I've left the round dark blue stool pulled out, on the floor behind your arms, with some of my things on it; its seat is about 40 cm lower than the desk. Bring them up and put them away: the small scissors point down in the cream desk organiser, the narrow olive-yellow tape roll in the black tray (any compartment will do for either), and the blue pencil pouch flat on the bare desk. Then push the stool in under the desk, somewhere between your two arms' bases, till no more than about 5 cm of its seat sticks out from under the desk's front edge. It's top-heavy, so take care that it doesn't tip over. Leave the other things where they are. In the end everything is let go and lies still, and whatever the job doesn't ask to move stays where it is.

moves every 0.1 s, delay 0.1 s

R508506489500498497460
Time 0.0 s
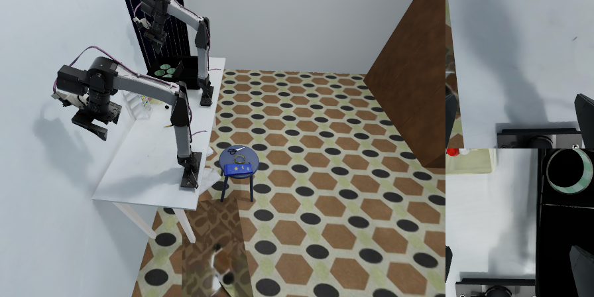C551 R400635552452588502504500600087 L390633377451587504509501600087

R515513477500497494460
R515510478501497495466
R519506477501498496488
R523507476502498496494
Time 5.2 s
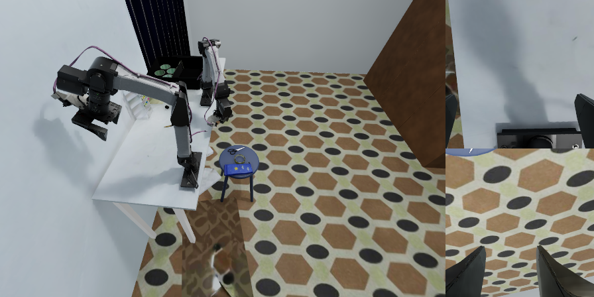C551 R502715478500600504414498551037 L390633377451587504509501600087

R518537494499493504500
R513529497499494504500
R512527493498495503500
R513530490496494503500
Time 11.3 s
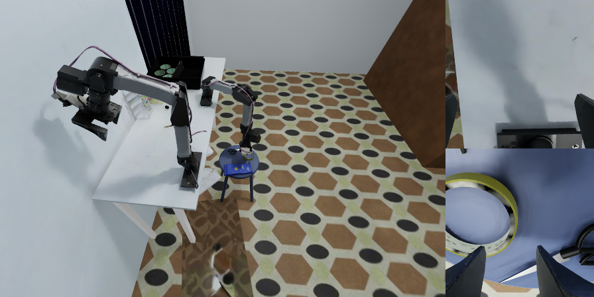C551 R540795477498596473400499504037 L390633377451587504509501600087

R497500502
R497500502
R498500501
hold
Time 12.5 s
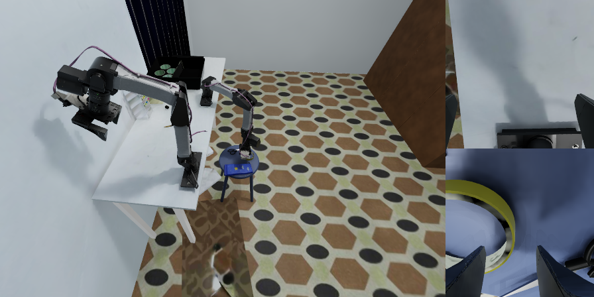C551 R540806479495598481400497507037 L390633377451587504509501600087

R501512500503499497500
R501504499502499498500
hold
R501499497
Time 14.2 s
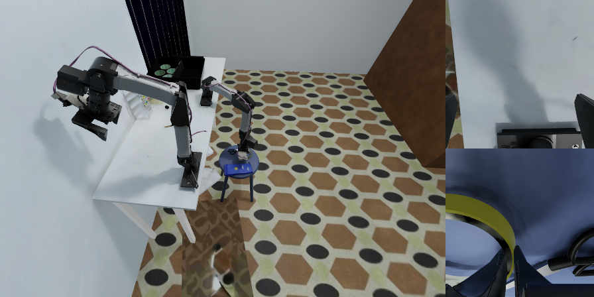C551 R535803483494599488400494506005 L390633377451587504509501600087

R518465484495500496497
R509482492497500498497
R501490499
R502490498
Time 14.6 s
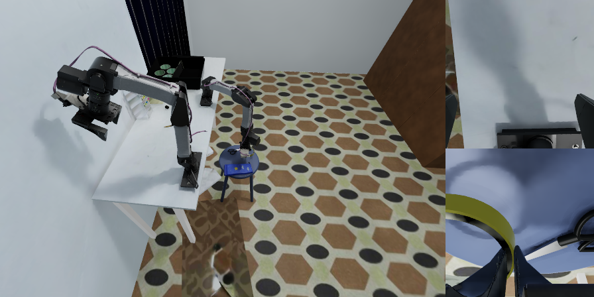C551 R539796480497599485400497506005 L390633377451587504509501600087

R503489497
R505489496
R507490494
R506493494
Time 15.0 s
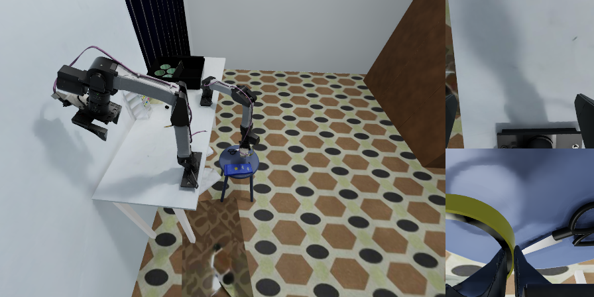C551 R539794480497599485400498506005 L390633377451587504509501600087

R501498497
hold
R498501501
hold
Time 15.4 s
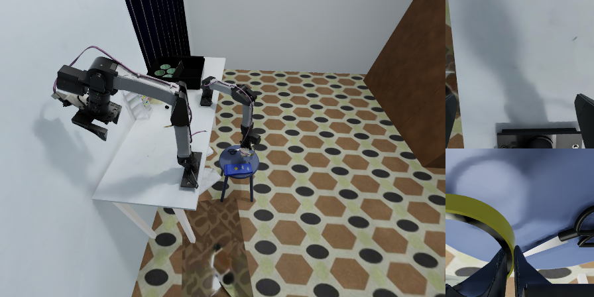C551 R540794479497599484400498506005 L390633377451587504509501600087

hold
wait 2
R496486500503504500497
R493472500505507501497
R497473497504507500497
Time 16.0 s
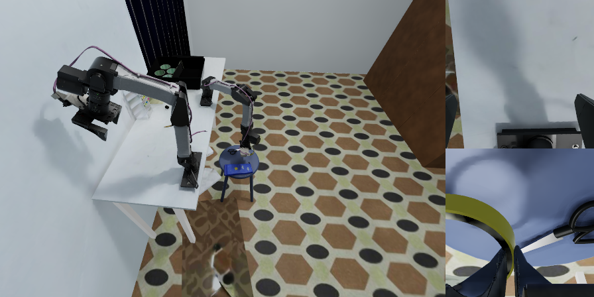C551 R537791481494599487400494507005 L390633377451587504509501600087

R501468492503509498497
R497465496504510498497
R491460501506511499497
R496468498505509498497
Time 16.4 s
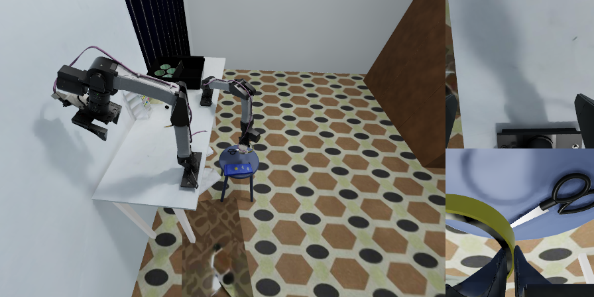C551 R535779479491599491402493516005 L390633377451587504509501600087

R497468498504510498497
R494466500505511498497
R489461502506512499497
R495469499504510497497
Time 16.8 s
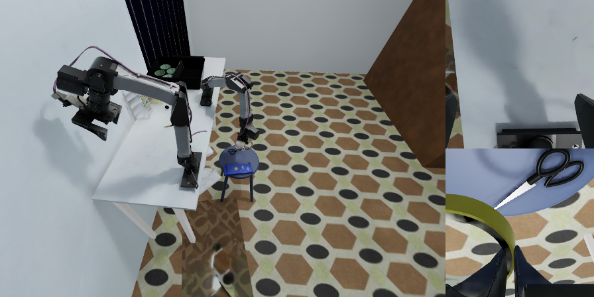C551 R531768479489599496404491525005 L390633377451587504509501600087

R495468498504510497497
R491466502505511498497
R488461503506513498497
R494470499503511497497
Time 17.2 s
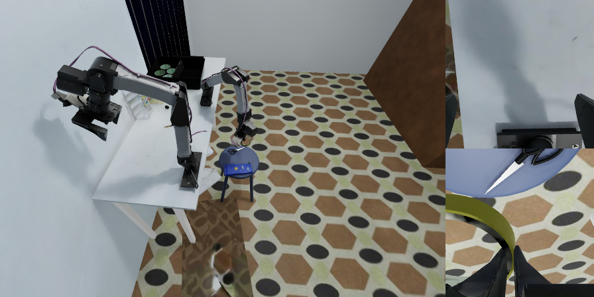C551 R527756479489599501407489535005 L390633377451587504509501600087

R493470500503511497497
R489468504504511498497
R485463505505513498497
R491470500503511497497
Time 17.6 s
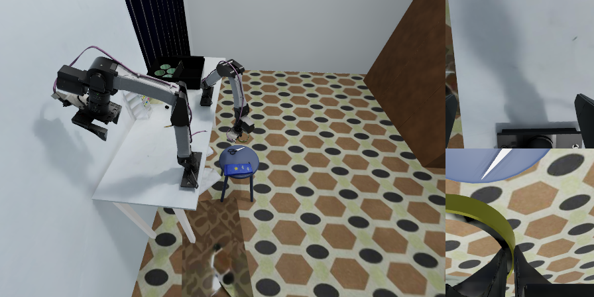C551 R523745479489599505411488544005 L390633377451587504509501600087

R491471500503511496497
R487470505504511497497
R483464506505513497497
R489472502503511497497
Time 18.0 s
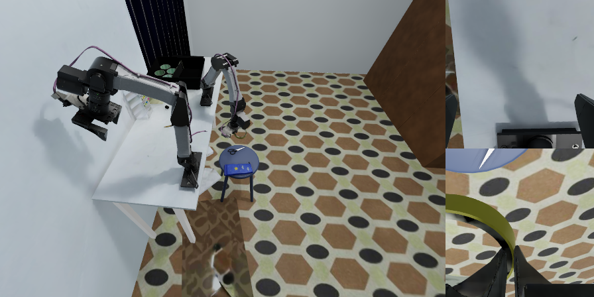C551 R518734479491599509416488554004 L390633377451587504509501600087

R489472502502511497497
R485472507504512497497
R480466508504513497497
R487474503502511497497
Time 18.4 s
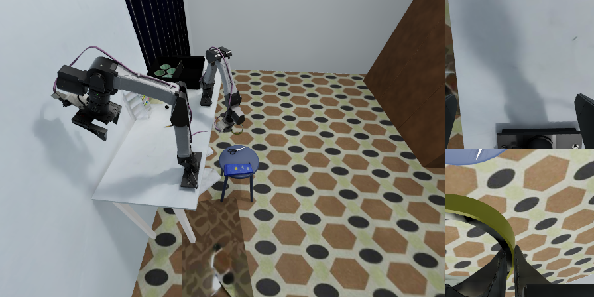C551 R512724480493599511423487563004 L390633377451587504509501600087

R486475504502511497497 L505504508499503498500
R483474508503512497497 L511507515498505497500
R477469510504514497497 L516510521497507495500
R485476505502511496497 L515506517497506497500
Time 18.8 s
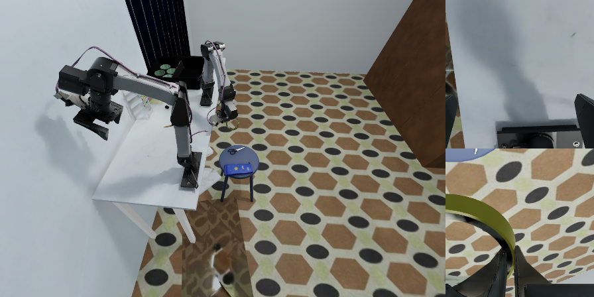C551 R505714482495599513431487572004 L392635380455589505515502599087

R484478506502512496497 L519506519497507497500
R480477510503513497497 L524510524496509496500
R475472512503515497497 L528513529495512494500
R483479506501512497497 L522510521496508496500
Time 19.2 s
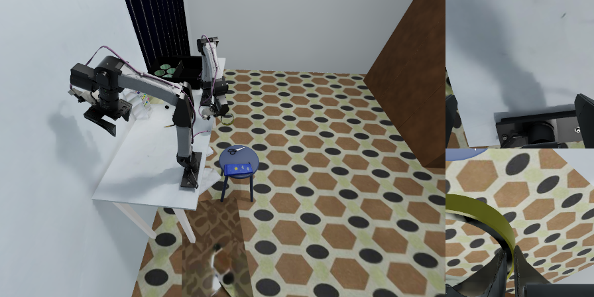C551 R497705484499599514442488580004 L398638389460591508527503596087

R482481508501512497497 L522510519496508496500
R478481512503513498497 L524512521495509496500
R472477514503515498497 L528514525495512496500
R481483508501511498497 L522510517496508497500
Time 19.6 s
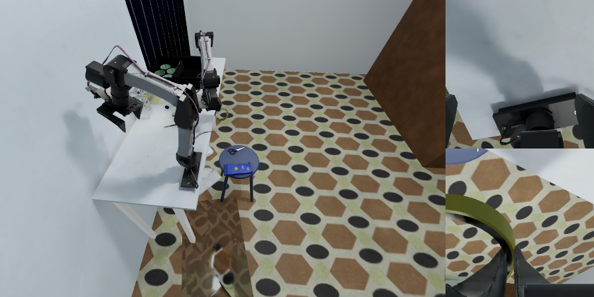C551 R488697487501599515454488588004 L404643398466594509540506592087

R480485509501512498497 L522510516496508497500
R476484513502513498497 L524512518496510497500
R470481516502515499497 L529516522495513496500
R480487511501509499497 L521510514497508497500
